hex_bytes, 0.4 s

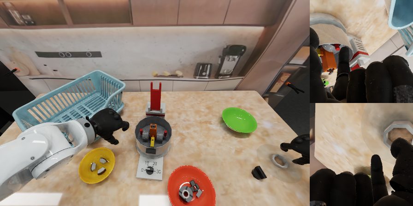R 574 551 226, 0 100 0, 8 0 -100, 35, tips -9 -131 187, -9 -169 186, -10 -141 106, 3 -138 95, 18 -131 88. L -143 440 262, 24 97 -7, 30 -1 95, 43, tips -13 128 185, -9 182 183, -14 141 92, 4 140 85, 17 139 82. Camera 615, 0 71 70, 100 0 0

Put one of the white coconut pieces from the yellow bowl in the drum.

800800800800800800989800800800800800800800800800800800800800800800A3962C8A28447E68F4816800800800800800800800800800800800800800800800
